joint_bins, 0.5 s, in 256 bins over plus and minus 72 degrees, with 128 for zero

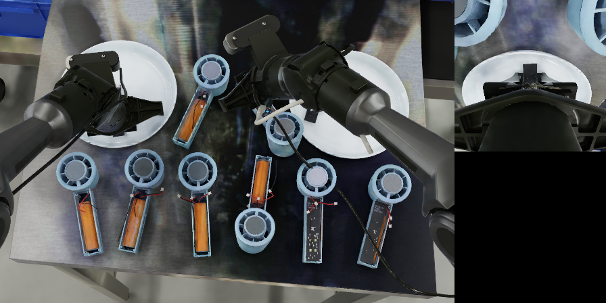R joints 35 107 -78 -2 35 5, 387 -37 78, 41 28 -87, -52 86 3, 29. L joints -22 103 -59 11 36 -38, 346 188 19, 27 3 -96, -12 99 -1, 18. Camera -20 13 859, 35 -1 -94, 0 -100 1

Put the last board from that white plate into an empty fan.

120 115 137 181 141 147 162 130 112 123 86 137 132 42
